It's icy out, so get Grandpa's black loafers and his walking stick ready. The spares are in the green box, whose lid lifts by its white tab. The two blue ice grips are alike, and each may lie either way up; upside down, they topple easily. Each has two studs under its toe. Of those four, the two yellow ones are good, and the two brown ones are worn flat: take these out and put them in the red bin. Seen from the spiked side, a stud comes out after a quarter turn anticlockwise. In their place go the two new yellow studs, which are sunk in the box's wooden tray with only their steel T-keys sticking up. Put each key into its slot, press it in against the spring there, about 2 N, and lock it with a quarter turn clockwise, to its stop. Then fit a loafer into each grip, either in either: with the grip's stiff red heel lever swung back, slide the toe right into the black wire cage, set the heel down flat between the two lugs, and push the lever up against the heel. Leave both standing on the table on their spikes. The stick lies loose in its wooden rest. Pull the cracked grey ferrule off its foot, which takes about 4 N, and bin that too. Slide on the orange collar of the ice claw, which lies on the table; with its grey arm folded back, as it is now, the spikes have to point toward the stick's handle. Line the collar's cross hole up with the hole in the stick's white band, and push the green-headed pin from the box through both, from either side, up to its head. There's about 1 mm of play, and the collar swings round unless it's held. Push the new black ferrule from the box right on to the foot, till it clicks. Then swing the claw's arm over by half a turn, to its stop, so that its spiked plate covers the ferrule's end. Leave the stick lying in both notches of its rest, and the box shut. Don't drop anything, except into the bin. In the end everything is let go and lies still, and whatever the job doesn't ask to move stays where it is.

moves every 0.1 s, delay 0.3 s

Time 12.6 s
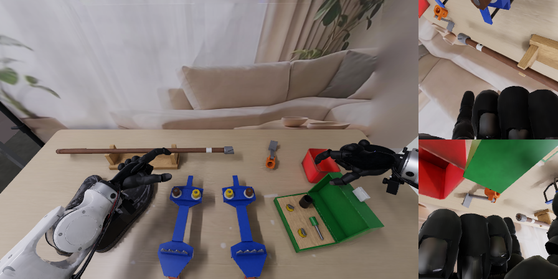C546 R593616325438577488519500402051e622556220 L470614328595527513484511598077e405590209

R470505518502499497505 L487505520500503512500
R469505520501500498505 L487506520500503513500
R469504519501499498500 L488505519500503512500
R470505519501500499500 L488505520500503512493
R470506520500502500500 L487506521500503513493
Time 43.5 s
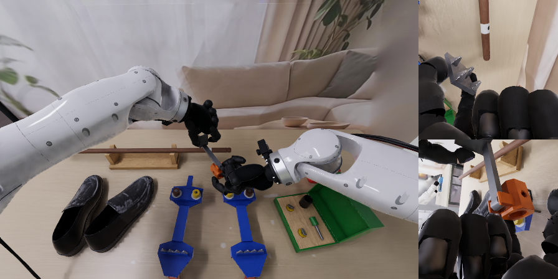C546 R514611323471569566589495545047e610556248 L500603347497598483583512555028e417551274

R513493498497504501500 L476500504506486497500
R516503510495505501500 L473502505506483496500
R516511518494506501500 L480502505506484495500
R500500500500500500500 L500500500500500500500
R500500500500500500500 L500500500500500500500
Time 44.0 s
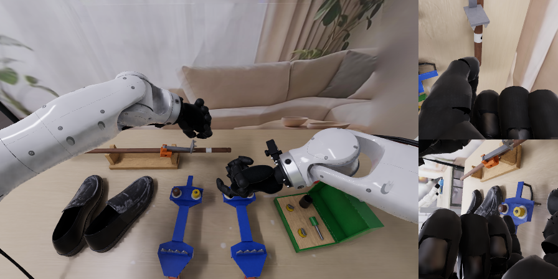C546 R519607321473572564591498541047e613553244 L493603349504599490573504569000e412553271

L500496505502497498500
R503502505 L494501501
L499501499
R498499500
hold
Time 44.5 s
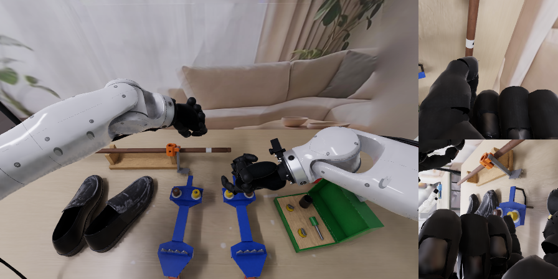C546 R521609323475573563592499538047e613554245 L492603350507599492569501572000e408555268

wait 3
L491505504496494496514
L483510507492489492508
L477514510490487490508
L478514510489487489500
L479513511489487489508
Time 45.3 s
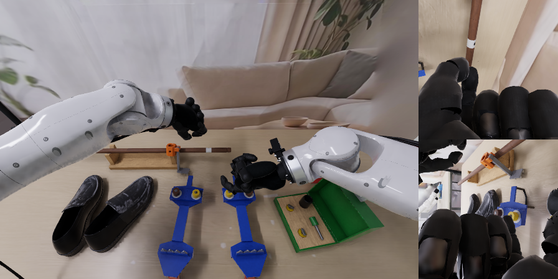C546 R521609323474573563592499539047e613554245 L490603351511599489566501575004e408555268

L478513511490487490507
L478512511490486490510
L478513510490486489507
L478513510489487490509
L478514510489487490507
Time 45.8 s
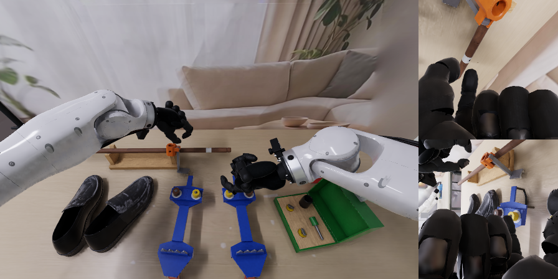C546 R521609323474573563592499539047e613554245 L479610356536590475546507589016e407559265

L480512511490487489510
L480513510490487489507
L480514509489487490509
L480514509489487490507
L482512509490488490510
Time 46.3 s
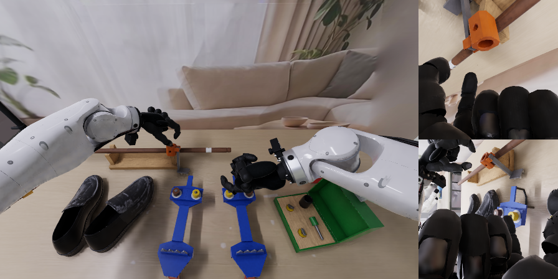C546 R521609323474573563592499539047e613554245 L469616361558576470527517595029e408562264

L485510508492490492507
L488508506494492493500
L494505503496496496500
L494505502497497497507
L496503504497496496507
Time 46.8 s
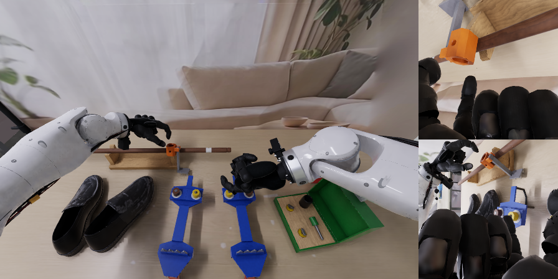C546 R521609323474573563592499539047e613554245 L461621365574560471513529595040e412564265

L494503505497495496500
L495503504497496497500
L495502503497496497500
L495502504497496496500
L496502503497497497500
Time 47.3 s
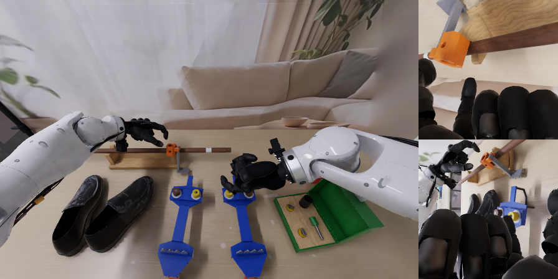C546 R521609323474573563592499539047e613554245 L458623366579555473508534594046e414564266

L499501502
L501498502
L501498501
hold
hold
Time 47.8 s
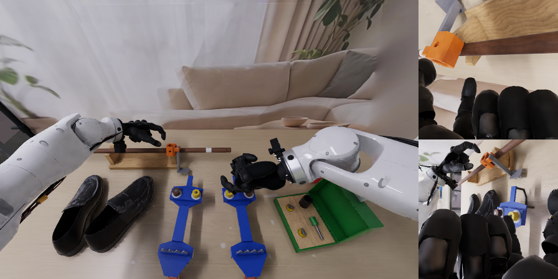C546 R521609323474573563592499539047e613554245 L456624367582551474506537593046e416564267

hold
L509504499501500501500
L516508498
L516509496
L512508496
L511506497
L511506497501501501500
L509505498
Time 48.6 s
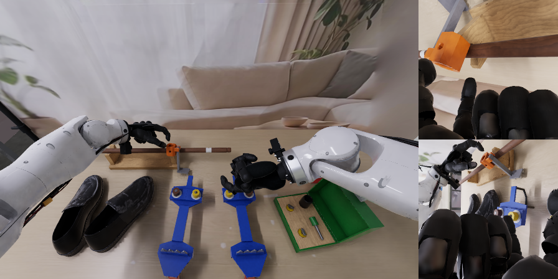C546 R521609323474573563592499539047e613554245 L461626367582552475505536593046e416566267

L508505498
L507505498
L507505497
L507505497
L505504498500500500460
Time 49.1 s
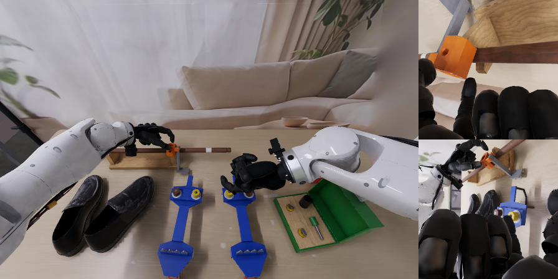C546 R521609323474573563592499539047e613554245 L465628366581552475506536593046e417567266

L502502499500500500460
L501502499500500500472
L501502499500500500472
L500501499500500500472
hold
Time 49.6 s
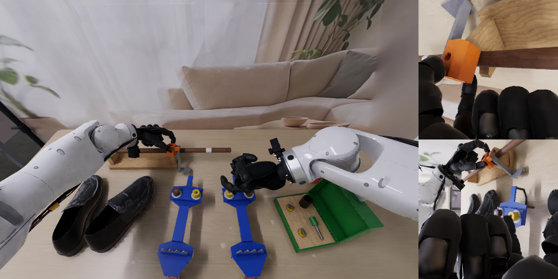C546 R521609323474573563592499539047e613554245 L466629365581552475506536593032e417568266

hold
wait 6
R499483500499500500500 L501486498
R498467500498501501500 L501470496
R498456502499501502500 L502458497
R499457501498501501500 L502455498
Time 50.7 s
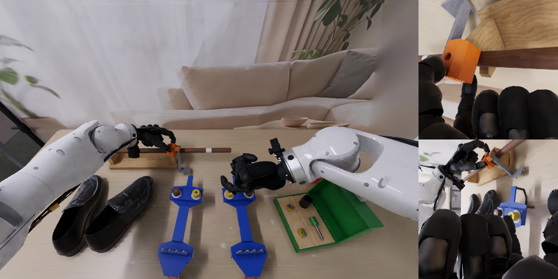C546 R521607322475575562592500538047e613553245 L466628364581553475505537593032e415567265

R498457501498501501500 L502457498
R498456500 L501456499
R498457500499500501500 L505455496500501499490
R498457501498501501500 L508455493498502498490
R498457501498501502500 L517460486492504496490
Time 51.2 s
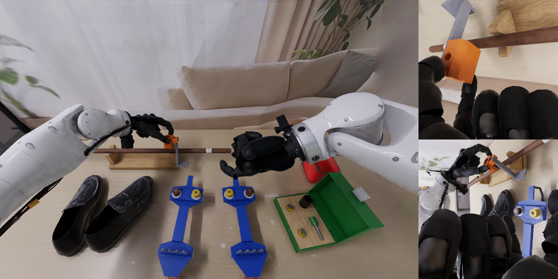C546 R520588323474577559593503536047e615548245 L467612362581552474506537593032e408565262

R497457500498500502500 L524465481487505495490
R493468500495502503500 L527471481487506494490
R490479501493503504500 L527474483488506494490
R492489501494503502500 L518481489492504496490
R492494501493503503500 L517481489492503496490
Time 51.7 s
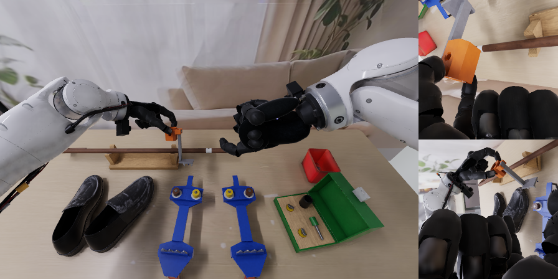C546 R518567322472580554594510534047e614544248 L476594352581541459515553583032e406560264

R490496500491503504500 L520479484488504495490
R492499501493503503500 L518481488491504496490
R492499501493503503500 L518481489492503496490
R490500500491504504500 L521479485489504495490
R492501500493503503500 L519482487491504495490
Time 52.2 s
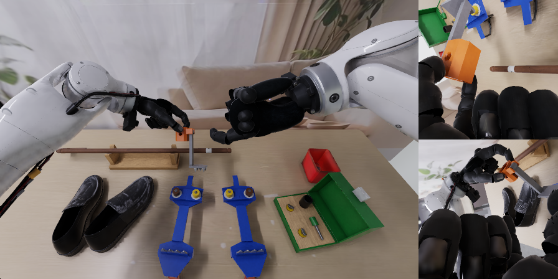C546 R514564322470584545594519527047e612544251 L485588344580527447524566571032e410559267

R493501500493502503500 L518482489491503496490
R492500500492503503500 L517483487490503496490
R492500501493503503500e498496504 L518482487491504496490
R496500501497502501500e501492502 L510489494495502497490
R499502501498502500500 L508490496497501498490
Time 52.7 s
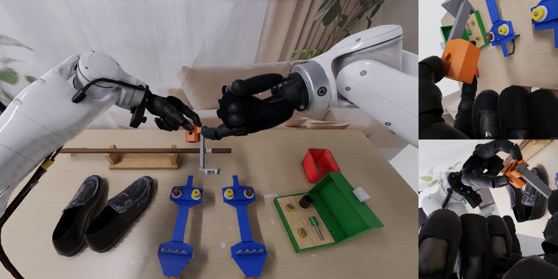C546 R509564322467588534594528519047e610546253 L494581336578511438533576556032e414558270

R499501500497501501500 L508490495496502498490
R498501500496501502500 L510489494496502497490
R498501500497501501500 L508490496496501498490
R499501500498501501500e501494501 L506492497497501498490
R498500500498501501500e502492501 L506492498498501498490
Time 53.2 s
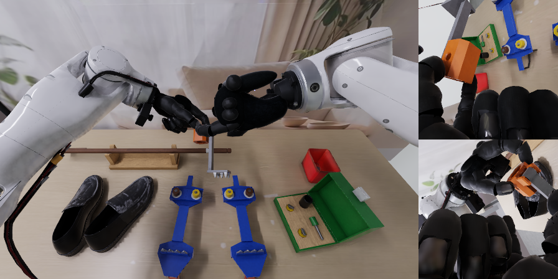C546 R507563322464589528593533514047e609545255 L500576331575501434539580545032e418557272

R500502501498501500500 L505492498498501499490
R500501501498501500500 L505492497498501499490
R499500501 L505492498498501498490e498492503
L503495499e497493502
L499498503
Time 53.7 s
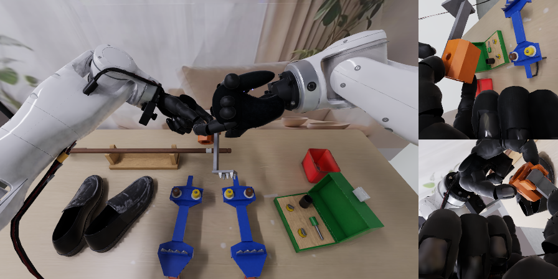C546 R506564322463590525593535511047e609544255 L502574329573496432541582540032e419557273

L499497503
L499497503
L499497503
L499497503
L499497502
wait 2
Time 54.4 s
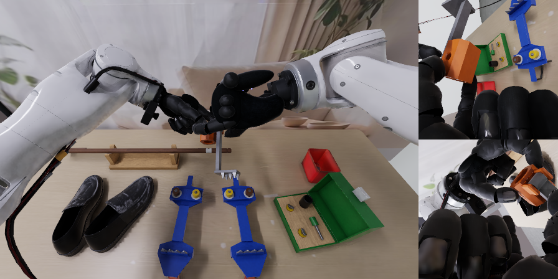C546 R506563322464590525593535511047e609544255 L503573328573494432543582538032e419555273

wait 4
R498508501499500501500
R496515503
R495517502
R496513502500500501500
R497510501
R498507501
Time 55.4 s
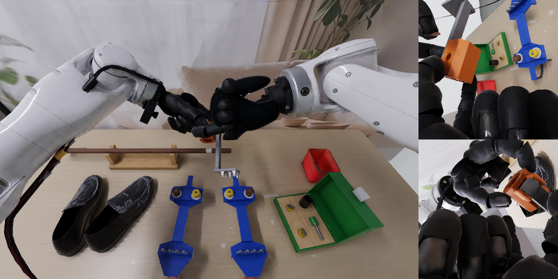C546 R505568323463590524593536510047e608545256 L503572328573494432543582539032e419555273

R498506501
R497506501
R497507501
R497507501
R498506501
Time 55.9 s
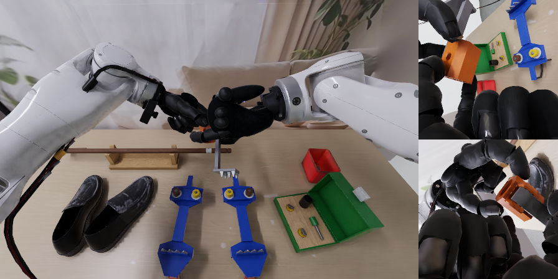C546 R504571324462589524593536510047e607547256 L503572328573494432543582539032e419555273

R499503500500500501460
R499501500500500501460
R500500501500500501467e501495500
R500500501500500500468e501495500
R500500501501500500468
